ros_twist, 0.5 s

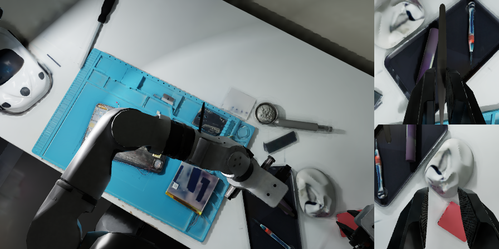R 268 -298 108, 18 56 -81, 94 -33 -1, 27. L 237 -137 83, -7 -64 -77, -99 15 -4, 8. Camera 153 0 861, 17 9 -98, 49 -87 0

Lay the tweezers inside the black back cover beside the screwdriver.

right_twist: {linear: {x: 0.000, y: 0.000, z: 0.000}, angular: {x: 0.00, y: 0.00, z: 0.00}}
right_gripper: {position: 0.027}
left_twist: {linear: {x: -0.042, y: -0.041, z: -0.003}, angular: {x: 0.12, y: -0.15, z: -0.18}}
left_gripper: {position: 0.000}
